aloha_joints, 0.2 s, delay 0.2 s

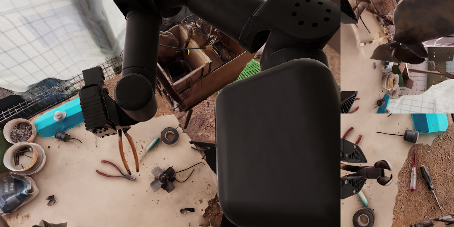R joints -86 -39 100 -131 -165 -70 -86, 363 -125 156, 5 -11 -99, -91 -42 0, 25. L joints 72 9 6 -148 7 -3 -4, 267 220 187, 96 -14 -25, -14 -99 1, 108. Camera 182 52 816, 5 -35 -94, -99 -13 0
[1.256, 0.163, 0.102, -2.587, 0.129, -0.055, -0.063, 1.00, -1.502, -0.676, 1.751, -2.289, -2.887, -1.216, -1.504, 0.23]

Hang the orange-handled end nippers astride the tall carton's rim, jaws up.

[1.256, 0.163, 0.102, -2.587, 0.129, -0.055, -0.063, 1.00, -1.763, -0.885, 1.961, -2.521, -2.810, -0.973, -1.525, 0.00]
